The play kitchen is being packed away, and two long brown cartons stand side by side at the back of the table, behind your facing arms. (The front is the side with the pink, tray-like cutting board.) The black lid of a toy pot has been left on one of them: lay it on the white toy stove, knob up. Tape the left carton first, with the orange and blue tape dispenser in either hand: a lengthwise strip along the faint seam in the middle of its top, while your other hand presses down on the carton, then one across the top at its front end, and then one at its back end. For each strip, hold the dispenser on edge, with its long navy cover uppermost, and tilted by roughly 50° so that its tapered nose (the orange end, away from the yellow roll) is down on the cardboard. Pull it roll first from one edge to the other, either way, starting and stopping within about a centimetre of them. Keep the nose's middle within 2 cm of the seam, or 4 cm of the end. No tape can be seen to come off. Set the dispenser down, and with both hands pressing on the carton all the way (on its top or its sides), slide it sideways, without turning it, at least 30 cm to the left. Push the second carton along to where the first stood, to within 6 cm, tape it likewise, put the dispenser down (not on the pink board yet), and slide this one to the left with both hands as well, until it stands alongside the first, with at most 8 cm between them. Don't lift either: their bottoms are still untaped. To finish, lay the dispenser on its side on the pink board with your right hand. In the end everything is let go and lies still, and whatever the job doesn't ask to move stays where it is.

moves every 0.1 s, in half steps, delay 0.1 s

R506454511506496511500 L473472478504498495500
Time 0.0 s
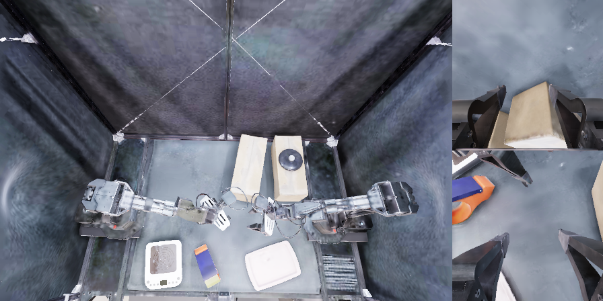C565 R527757287426567499523527593060 L500764297533591523438503578059

R512406518510494519500 L447444456508496489500
R518394533515494519500 L444432442509498484500
R518408542516496512500 L453442441509500484500
R515416549516498509500 L457456450510498485500
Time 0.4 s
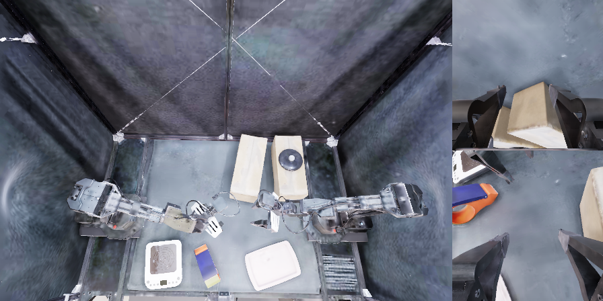C565 R530746292422562501517520596060 L492757290537589527436503577059

R509436534509498509500 L471466468508500489500
R512446539510500506500 L473470462508502489500
R517448550511502503500 L471470454508500485500
R524442562515502503500 L466468441508502482500
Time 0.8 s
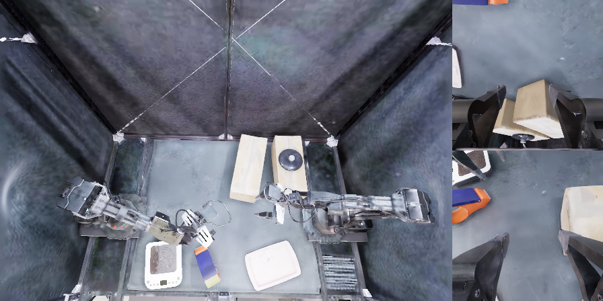C565 R534737301421561506515511598060 L486751281544584533435505576059

R517452548509504504500 L475476454507504487500
R519458549508504502500 L478480455507506487495
R527462554511502499500 L475480454507504483495
R532460569512504498500 L470478436507506480500
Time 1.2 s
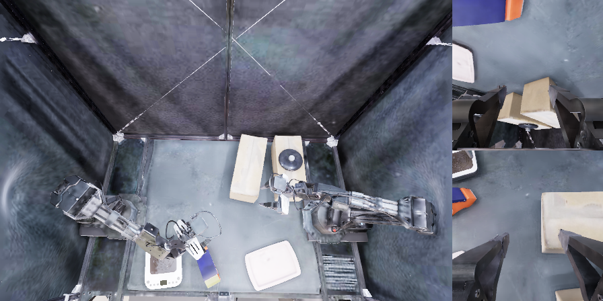C565 R539733311422562511516502599060 L481748272552578534437508577055

R522468549507506501500 L478482451506506486500
R525472548506504499500 L482486453506506486500
R532476551507502496500 L482488449504506482500
R539474568507506496500 L478488434505508479500
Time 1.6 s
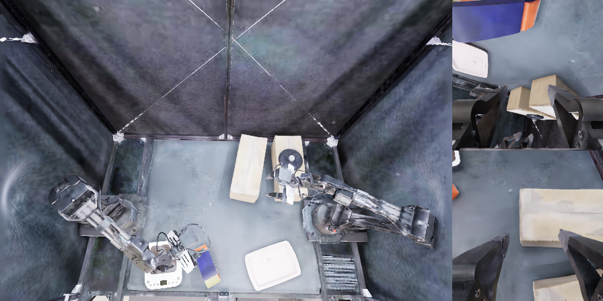C565 R545731319425564516517496598060 L478746263559573534440512579055

R526476549504506498500 L482490449505508484500
R529480546504504498500 L485496451505506484492
R536486546503502496500 L487500446503504480492
R547490563502504495500 L482502433504508478495
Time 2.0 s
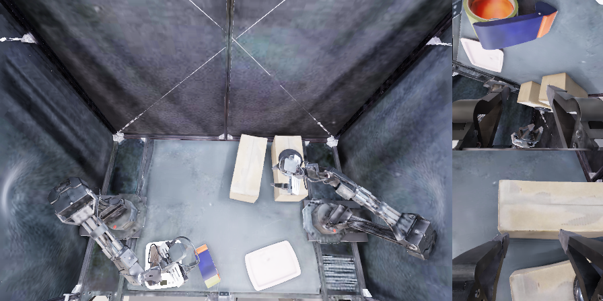C565 R552730328428567520519491598060 L474744253569565532445518581050

R533490546 L486502448505506484500
R533492541 L491506450505506484500
R541494542498500501500 L495508444502504478500
R553496556 L495508428500506475500
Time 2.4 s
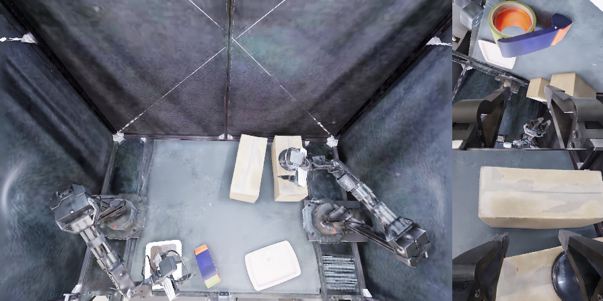C565 R562731338431569520519490598060 L471746242577556530450524583047

R536494542496504502500 L497504440501506481500
R538496537496504505500 L505510445500504479495
R544502535495500507500 L510520442498500476495
R559504546494504510500 L512528433499502473500
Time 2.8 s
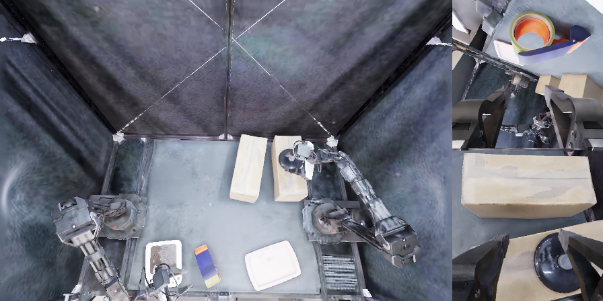C565 R571733345431570520520492598060 L471749232584546528455530584043

R542498536494504510500 L508518448500502479500
R541500530494508510500 L518528465503500485500
R540502528494510510500 L526538477502496487500
R546504530494514510500 L527544483503496489500
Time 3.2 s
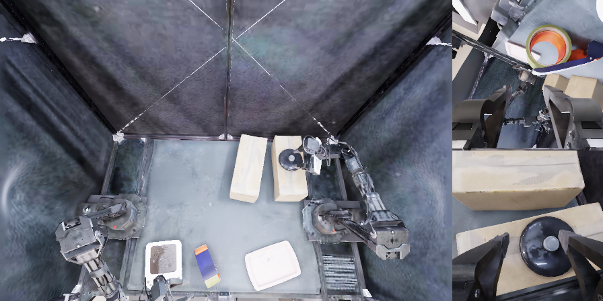C565 R580735351430568520525496597060 L472756224588537528459534585042

R540504524494512510500 L527534488503496489500
R521502514496508509500 L522518495502496492500
R505498504497504506500 L521514500502496495500
R496496500 L519512506
